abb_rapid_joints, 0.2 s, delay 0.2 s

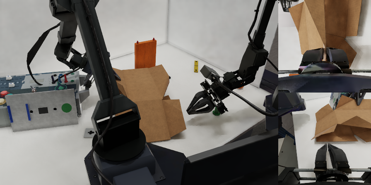R joints 46 18 70 -30 -52 1, 149 -15 63, 19 79 -58, 97 -24 -1, 0. L joints 7 32 13 -52 79 47, 375 181 106, -20 -80 -56, 12 55 -83, 3. Camera -395 415 586, 76 -33 -56, -39 -92 0
T_ROB_R: MoveAbsJ [46.0,18.4,69.8,-29.7,-52.2,0.7], vmax, fine, tool0;
T_ROB_R: g_MoveTo 0.0;
T_ROB_L: MoveAbsJ [7.5,32.1,13.1,-52.0,78.7,46.8], vmax, fine, tool0;
T_ROB_L: g_MoveTo 2.5;

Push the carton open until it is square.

T_ROB_R: MoveAbsJ [52.6,26.8,62.2,-22.7,-53.4,-0.5], vmax, fine, tool0;
T_ROB_L: MoveAbsJ [7.5,32.1,13.5,-51.9,78.7,46.6], vmax, fine, tool0;
T_ROB_L: g_MoveTo 0.0;
